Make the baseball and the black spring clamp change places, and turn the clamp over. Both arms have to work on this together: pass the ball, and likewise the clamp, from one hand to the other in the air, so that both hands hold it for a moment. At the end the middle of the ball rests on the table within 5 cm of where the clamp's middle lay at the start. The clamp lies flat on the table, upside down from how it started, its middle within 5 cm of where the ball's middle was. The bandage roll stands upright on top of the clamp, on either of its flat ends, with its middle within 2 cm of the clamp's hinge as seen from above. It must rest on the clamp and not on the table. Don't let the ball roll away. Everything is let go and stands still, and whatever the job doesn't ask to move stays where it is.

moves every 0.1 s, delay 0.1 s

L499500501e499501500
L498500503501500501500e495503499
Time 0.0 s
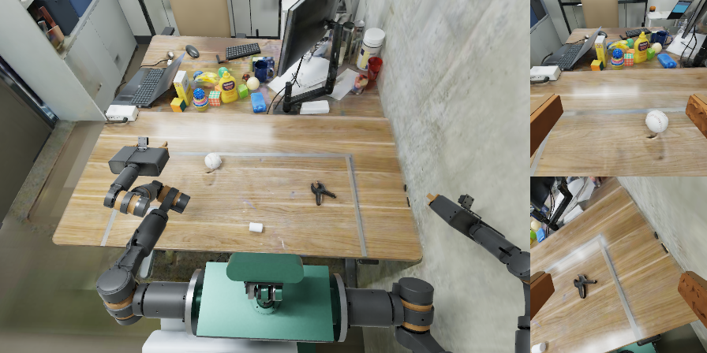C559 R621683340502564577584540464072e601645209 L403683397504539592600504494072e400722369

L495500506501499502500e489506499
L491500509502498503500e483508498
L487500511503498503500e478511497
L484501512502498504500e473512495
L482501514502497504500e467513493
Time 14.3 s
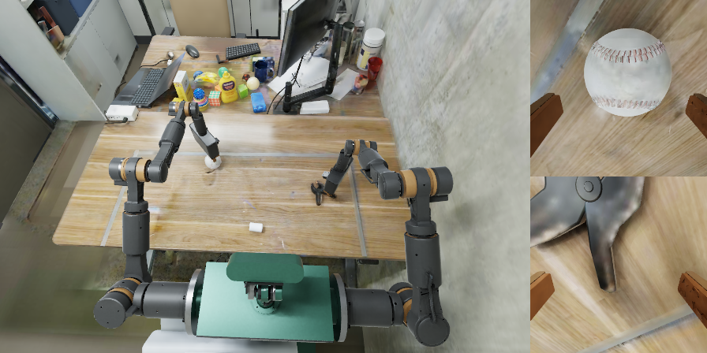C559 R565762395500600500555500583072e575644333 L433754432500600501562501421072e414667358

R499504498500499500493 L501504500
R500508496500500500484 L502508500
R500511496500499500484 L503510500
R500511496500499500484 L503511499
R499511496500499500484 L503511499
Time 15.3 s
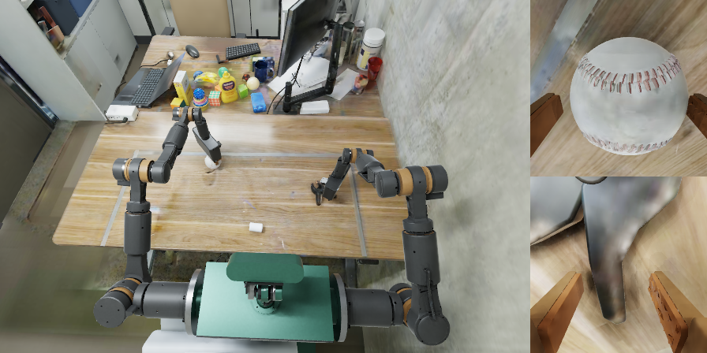C559 R565772393500600501554499584038e575646336 L434761433500600502562501421072e415670359

R500505499 L500508499
R500502500 L500507500
L500507500
L500506499
L500505499
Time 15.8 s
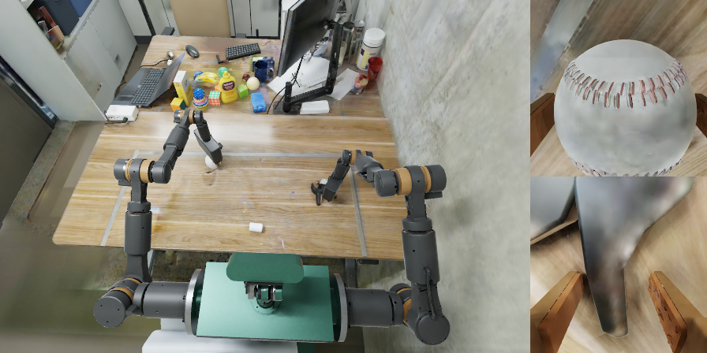C559 R565773393500600501554499584037e575647336 L435764433501600502562501421073e415671360

R500500500500500500492 L500503499499500500492
R500500500500500500492 L500502500499500500492
R500500500500500500484 L500501500500500500484
R500500500500500500484 L500500500500500500492
R500501500500500500485 L499500500500500500492
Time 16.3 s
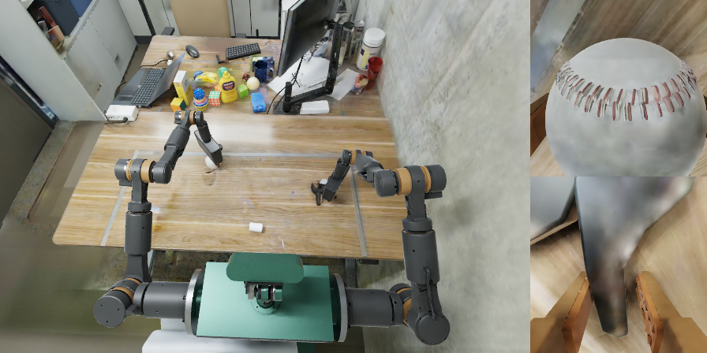C559 R565773393500600501554499584021e575647336 L435766433501600501562500421072e415672360

R500501500500500500488 L500501500500500500492
R500500500500500500489
R500500500500500500493
R500500500500500500493
R500498500500500500493 L500497500
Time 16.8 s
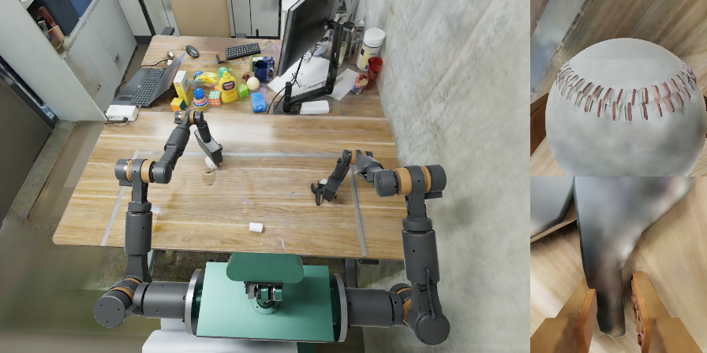C559 R565773393500600501553499584017e575647336 L435766433501600501562500421072e415672360

R500496500 L500495500
R500493500 L500491500
R500490500 L500488500
R500490500 L500487501
R500490500 L500486501
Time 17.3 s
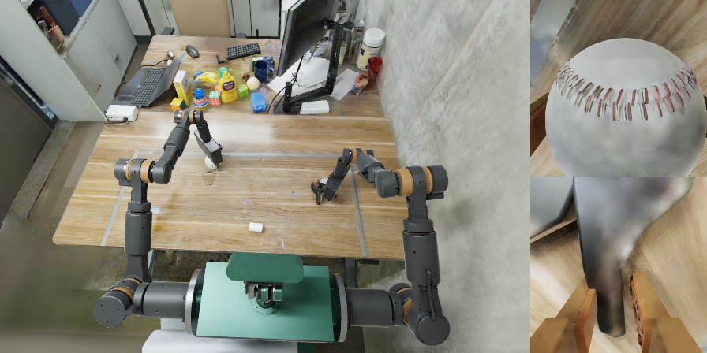C559 R565770392500600500553500584017e575646335 L435764432501600500562499421072e415671360

R500493501 L500490500
R500497501 L500495500
L500496500
R500499500 L500497500
L500497501
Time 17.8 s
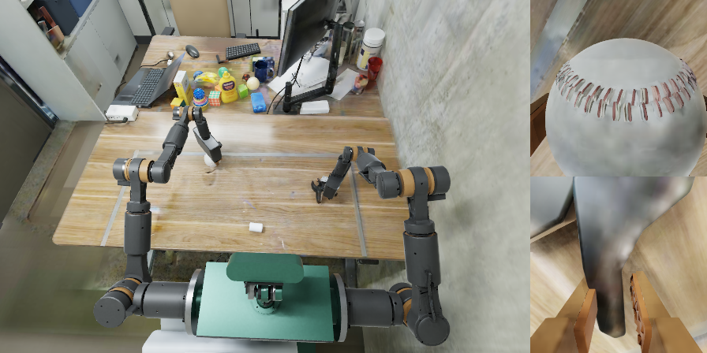C559 R565768393500600501553500585017e575645334 L435760432501600500562499421072e415670359

R500499500 L500497500
L500497500
R500499500 L500497500
L500498500
R500499500 L500498500
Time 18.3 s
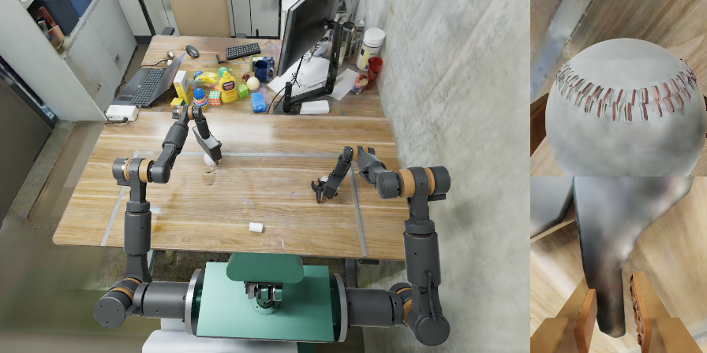C559 R565768393500600501554500584017e575645334 L435759432501600500562499421072e415669359

L500497500
L500497501
L500497501
L500498500
L500498500
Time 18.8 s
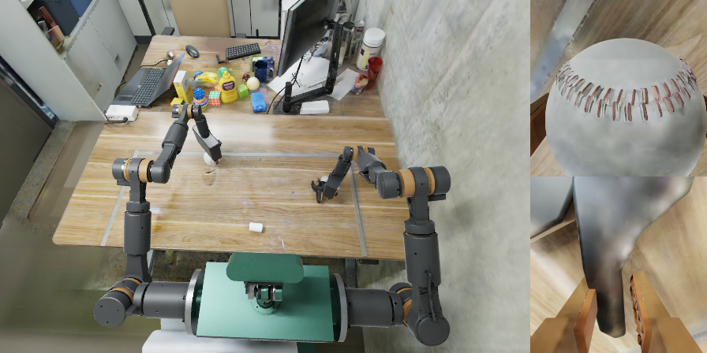C559 R565768393500600501553500584017e575644333 L435757432501600500562499421072e415669359

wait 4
R498500495e500497497
R495500480e498491489
R492501463e495484480
R491502453e494481474
R492502449e494482473
R494502455e495485476
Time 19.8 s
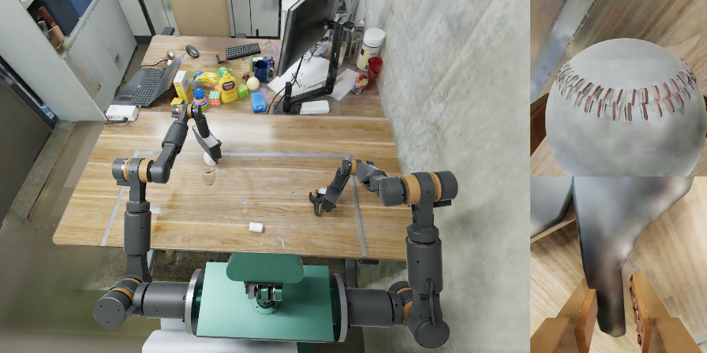C559 R561768376500600501553499585016e573638326 L435757432501600500562499421072e415669359

R497501471e496491484
R499500489e498496493
hold
hold
hold
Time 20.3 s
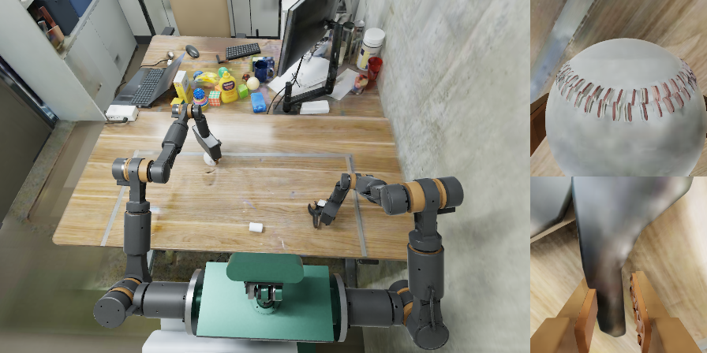C559 R559769366500600500553500585016e571634320 L435757432501600500562499421072e415669359

hold
R500501500
R500503500
R500505500
R500507500
R500508500
R500509500
R500507500
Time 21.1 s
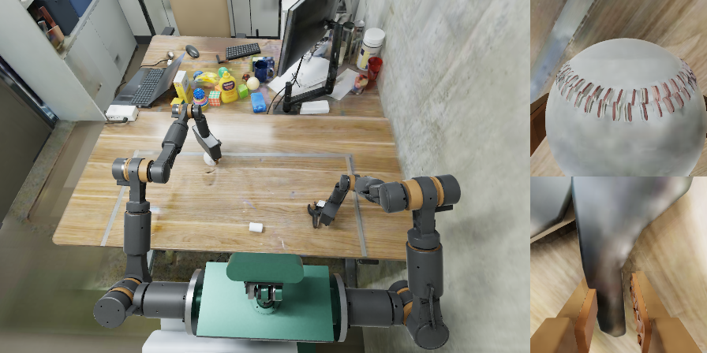C559 R559772366500600501553499585016e571636321 L435757432501600500562499421072e415669359

R501504499
R501502500500500500528
R500501500500500500528
R500500500500500500520
R500500500500500500508
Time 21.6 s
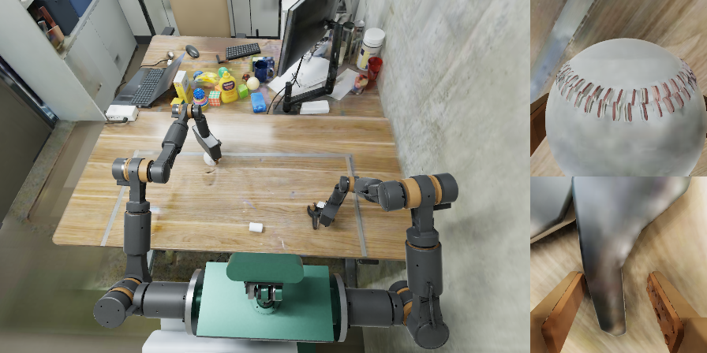C559 R559773366500600501553499585040e571637323 L435757432501600500562499421072e415669359

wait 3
R500498500
R500496500
R500493500
R500490500
R500489500500500500508
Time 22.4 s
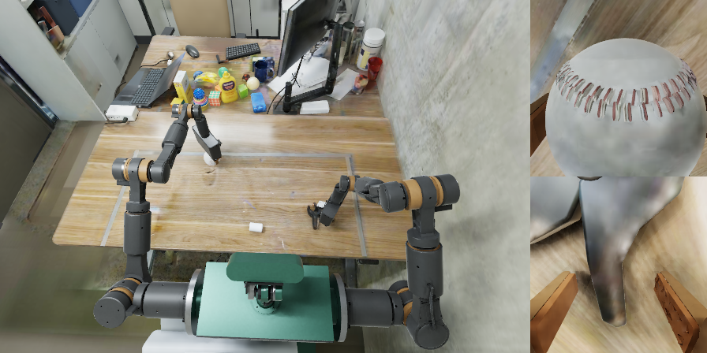C559 R559771366500600501553500585044e571636321 L435757432501600500562499421072e415669359

R500489500500500500508
R500489501500500500517
R500489501500500500514
R500492501501500500512
R500495501501500500506
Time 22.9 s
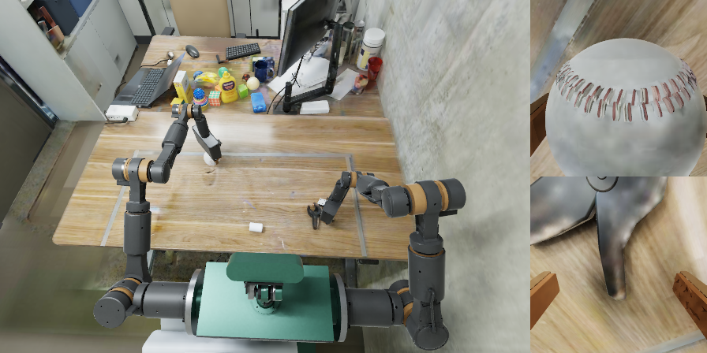C559 R559766366500600500553500585068e571633317 L435757432501600500562499421072e415669359

R500497500
hold
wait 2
L503502499500501498490e498499500
L509506496499503495490e495499500
L517510492498507491490e491500501
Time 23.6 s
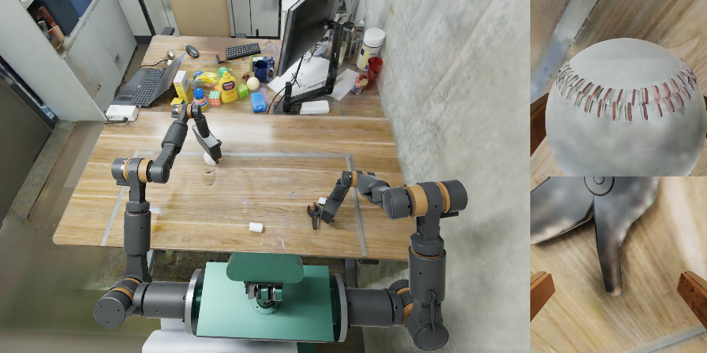C559 R559764366500600501553499585072e571633316 L436757432503600500561499421072e414669359

L527513489498510486490e486500502
L534514485498511482490e481501502
L540512481499512478490e477501502
L545507479500513476490e475502502
L548500477502513475490e473504502
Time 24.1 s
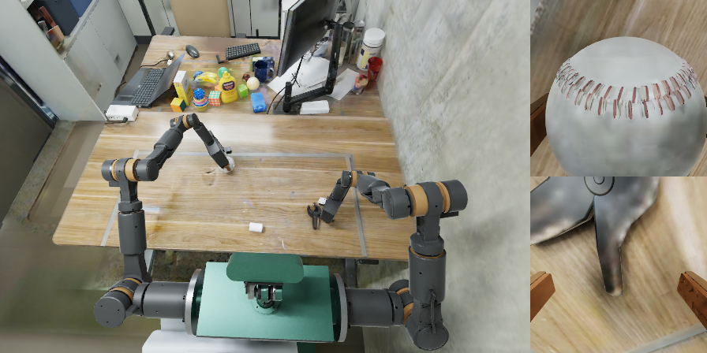C559 R559764366500600501553499585072e571633316 L454762424534594494538480410072e404669360

L549492476504512473490e470504501
L548484476505510473490e468506500
L544477477506508473490e468507499
L540471477507506474490e468507498
L534467478508504477490e468507497
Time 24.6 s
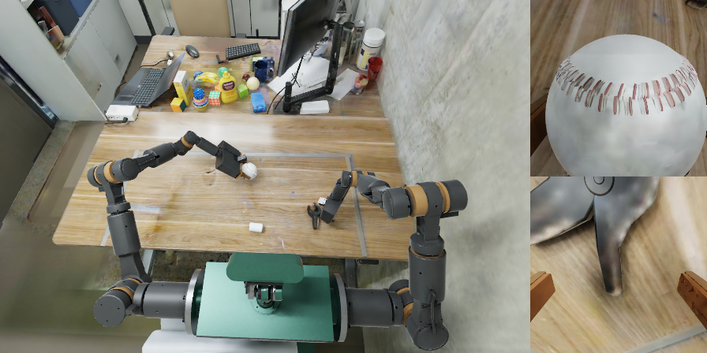C559 R559764366500600501553499585072e571633316 L479754411575566490507478403072e388671360

L528465479508503479490e469508496
L521465481508501481490e471508495
L516466482508500484490e473507494
L512468483507500487490e476507494
L508473485506500489490e480507495
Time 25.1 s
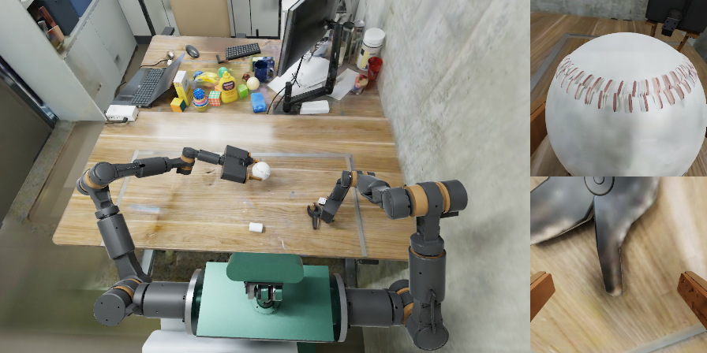C559 R559764366500600501553499585072e571633316 L492736400593536495497493400072e373675358

L504479488505500492490e484506495
L502485491503499495490e488504496
L501491495502499497490e493503498
L500497498e498501500
hold
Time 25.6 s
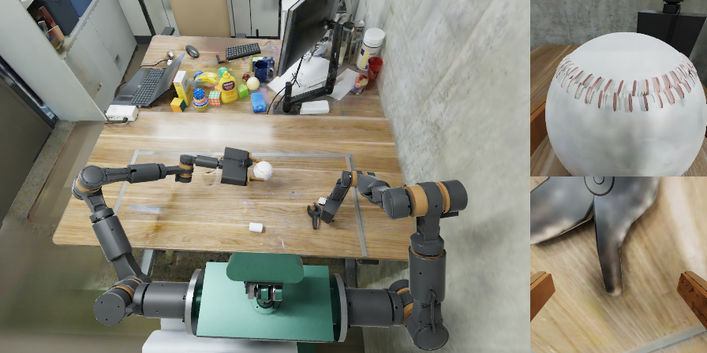C559 R559764366500600501553499585072e571633316 L494728395597526498498500400072e366677356

hold
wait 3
R495500500499502502500e501501502
R482498502498508507500e505501505
R466493506496515513500e510502510
R452487509493520518500e514504514
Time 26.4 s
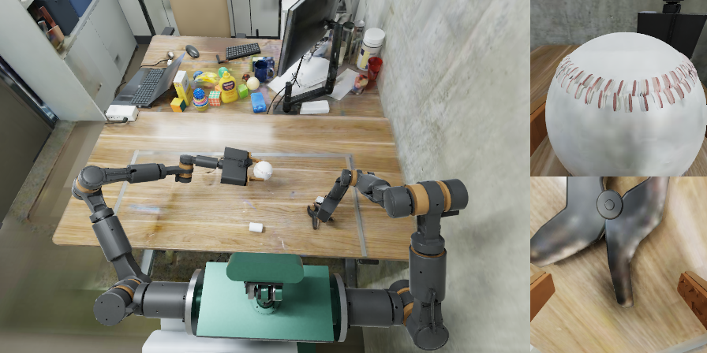C559 R553764367492600499560505580072e573633318 L494728395597526498498500400072e366677356

R442480513490524522500e517505517
R437470519488527526500e520506518
R438460525487527528500e522507518
R444451529485526529500e523508518
R453446532484524528500e522509517
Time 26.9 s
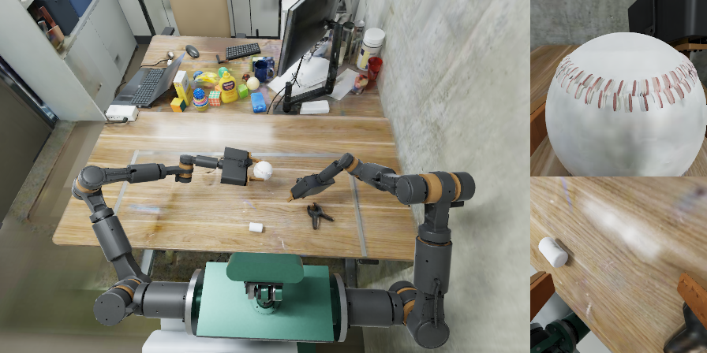C559 R521747378445583495576553537072e583636326 L494728395597526498498500400072e366677356

R464446534485520526500e519509516
R474451531487516523500e516508513
R485462525490512517500e513506509
R493477515495506510500e508504505
R498492505499502504500e503501502
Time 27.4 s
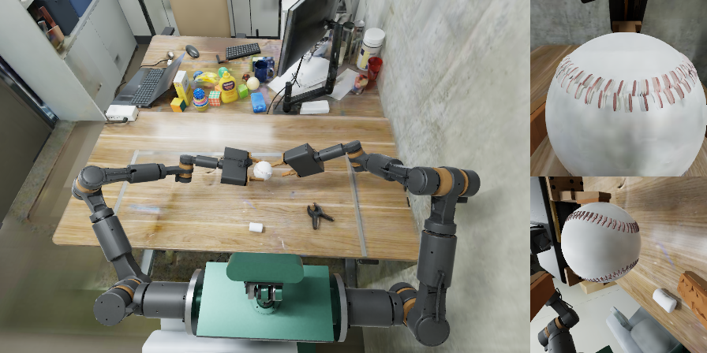C559 R505722394415552502552585500072e592640333 L494728395597526498498500400072e366677356

hold
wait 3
R498501500
R496502500
R493503500
R492504500
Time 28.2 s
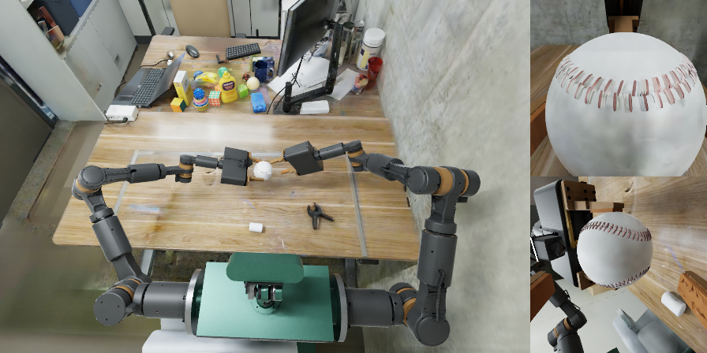C559 R504721395413550503550587498072e592640333 L494728395597526498498500400072e366677356

R494503500
R494503500
R493503500
R494503500
R496502500
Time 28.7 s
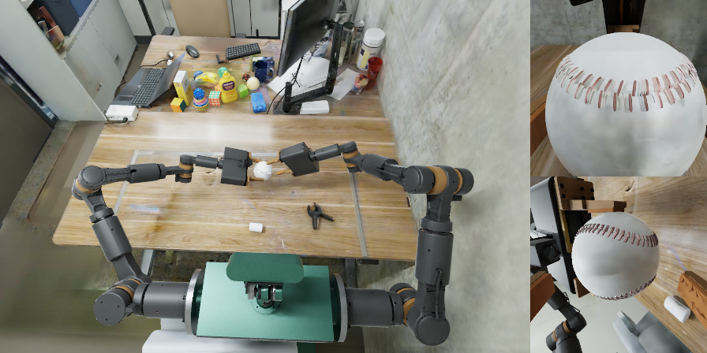C559 R501722395413550503550587498072e590642335 L494728395597526498498500400072e366677356

R496502500
R495503500
R495503500
R496502500
R497501500
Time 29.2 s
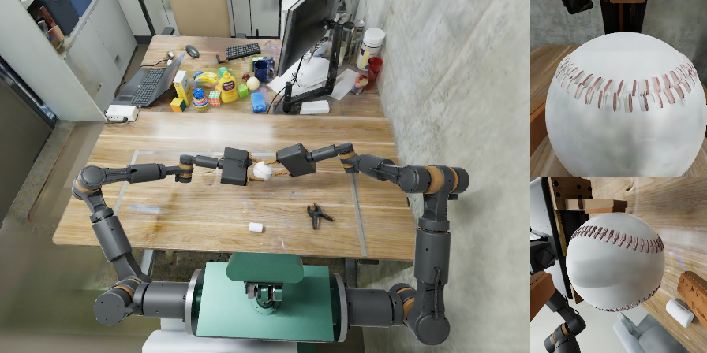C559 R498724395413550503550587498072e589643336 L494728395597526498498500400072e366677356

R497501500
R497502500
R497502500
R497501500
R498501500
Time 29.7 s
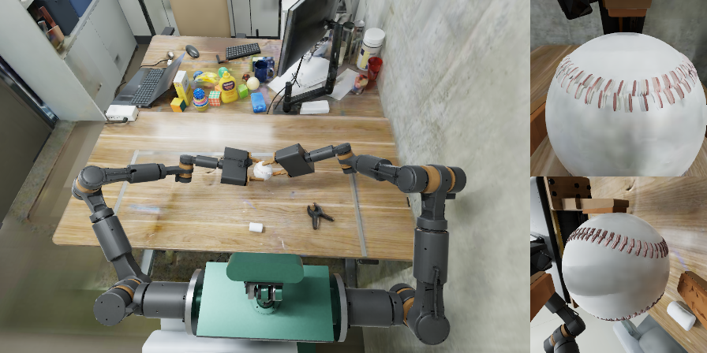C559 R497724395413550503550587498072e588643336 L494728395597526498498500400072e366677356

R498501500
R498501500
R498501500
R498501500
R498501500
